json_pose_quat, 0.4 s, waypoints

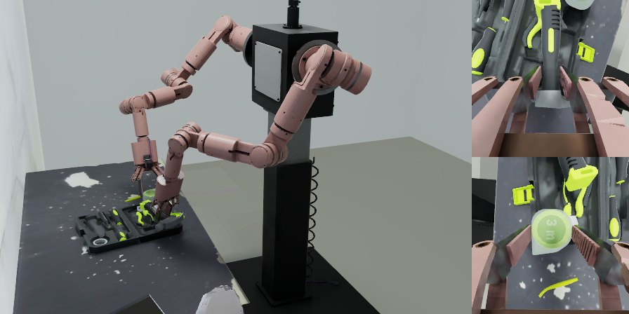R 493 -110 76, -2 36 -93, 100 6 0, 60. L 489 66 69, 7 -46 -89, -93 -34 11, 30. Base. Camera 814 1628 850, -33 -88 -34, -94 35 0
{"right": {"position": [0.493, -0.110, 0.076], "rotation": [0.132, -0.673, -0.717, -0.125], "gripper": 0.060}, "left": {"position": [0.489, 0.066, 0.069], "rotation": [0.174, 0.803, -0.546, 0.160], "gripper": 0.030}, "base": [0.000, 0.000, 0.000]}

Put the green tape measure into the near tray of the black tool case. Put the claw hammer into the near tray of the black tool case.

{"right": {"position": [0.492, -0.101, 0.064], "rotation": [0.136, -0.671, -0.719, -0.120], "gripper": 0.020}, "left": {"rotation": [0.174, 0.804, -0.546, 0.161], "gripper": 0.000}}
